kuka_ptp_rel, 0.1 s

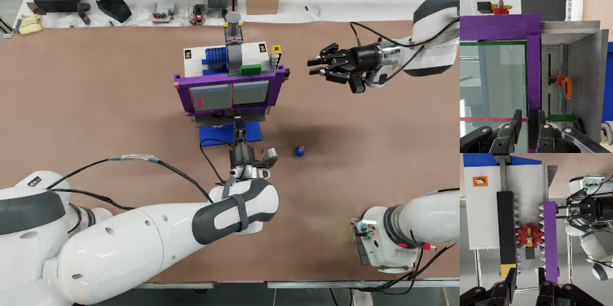R joints 1 -1 2 -138 86 90 44, 429 -220 367, -11 99 -6, -99 -11 1, 28. L joints 54 -36 -136 -120 79 105 -55, 322 5 271, 99 11 3, 3 -1 -100, 21. Camera -51 23 935, 35 0 -94, 0 -100 -1

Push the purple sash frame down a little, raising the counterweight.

R: GRIP(27.5)
L: PTP_REL {A1 -0.07, A2 0.19, A3 0.05, A4 -0.09, A5 0.26, A6 -0.22, A7 0.18}
L: GRIP(20.5)
